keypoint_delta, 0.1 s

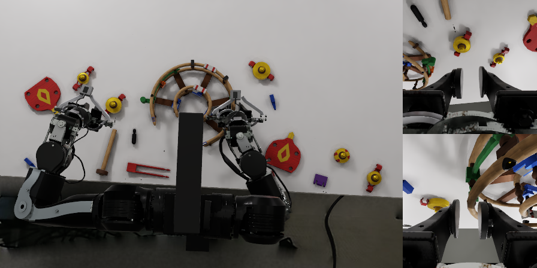R 100 1490 314, 5 75 66, -100 0 6, 25. L -311 1412 286, 12 89 44, -96 -1 28, 25. Camera 1560, 0 99 15, 100 0 0

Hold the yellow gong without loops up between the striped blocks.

R500500500505501499496501500 L500500500495501501504501498
